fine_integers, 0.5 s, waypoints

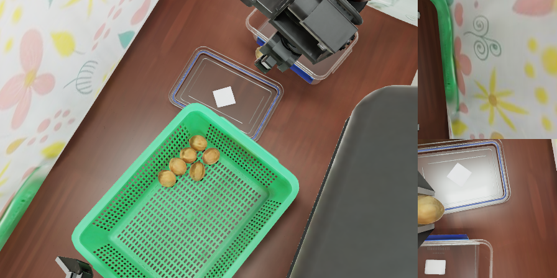R 215 -288 134, 23 -6 -97, -23 -97 0, 34. L 362 228 222, 81 -12 -57, -14 -99 0, 107. Camera 176 39 840, 10 -19 -98, -89 -45 0
21501,-28807,13442,30679,-3530,3732,3356,36177,22849,22164,27224,-1899,14151,10660

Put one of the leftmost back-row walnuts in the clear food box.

19893,-40439,11625,30566,-3849,4023,1086,36177,22849,22164,27224,-1899,14151,10660
